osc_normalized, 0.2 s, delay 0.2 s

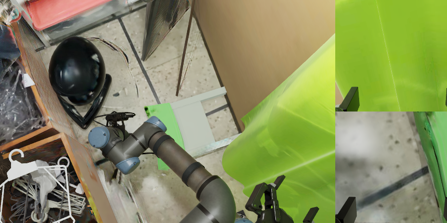R 513 47 106, 2 -33 -94, -36 -88 30, 88. L 128 -240 942, 43 -84 -33, -90 -41 -15, 88. Camera 207 18 1808, 20 -9 -98, -39 -92 0

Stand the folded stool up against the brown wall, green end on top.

[-0.038, -0.035, 0.004, -0.033, 0.037, -0.090, -1.00, 0.000, 0.000, 0.000, 0.000, 0.000, 0.000, -1.00]
